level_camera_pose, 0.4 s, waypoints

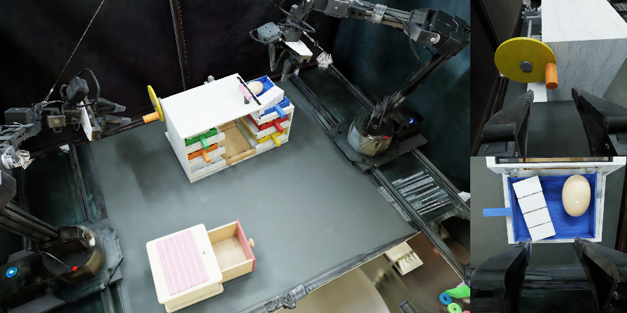R 128 641 782, -31 93 -18, -46 2 89, 47. L -310 670 640, 82 35 45, 48 1 -88, 45. Camera 889, 0 80 59, 100 0 0
R532660445469593482454502589047 L422667410582535545548501412045

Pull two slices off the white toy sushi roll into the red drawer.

R530665442473593477442503582047 L422667410582535545548501412046
